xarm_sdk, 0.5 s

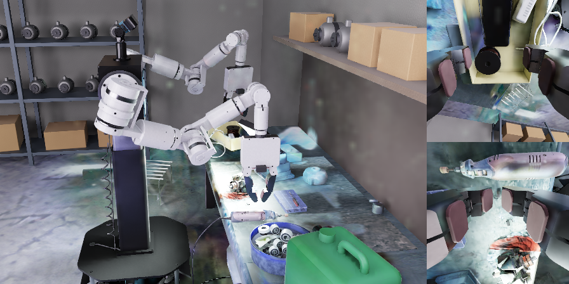R 542 -273 73, 1 -1 -100, -100 10 -1, 24. L 565 422 236, -5 13 -99, -95 -32 0, 102. Camera 134 -1829 914, 13 93 -34, 99 -14 0
right.set_servo_cartesian([541.7, -273.3, 72.5, -179.7, -0.3, -95.5])
right.set_gripper_position(200)
left.set_servo_cartesian([565.1, 422.1, 236.1, -180.0, 8.1, -71.1])
left.set_gripper_position(846)

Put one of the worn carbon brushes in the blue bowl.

right.set_servo_cartesian([540.7, -273.3, 49.7, -179.7, -0.3, -95.5])
right.set_gripper_position(198)
left.set_servo_cartesian([565.4, 422.3, 236.1, -179.9, 8.1, -71.1])
